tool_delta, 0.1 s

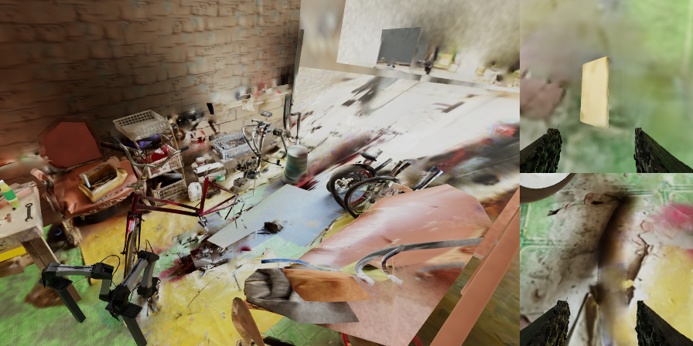R -845 1838 1182, -44 70 55, 79 1 62, 45. L -1032 1998 1055, 43 79 -43, -71 1 -70, 48. Camera 1269, 0 55 83, 100 0 0

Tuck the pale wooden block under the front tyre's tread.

R512502497502504497499 L500501500499500500501
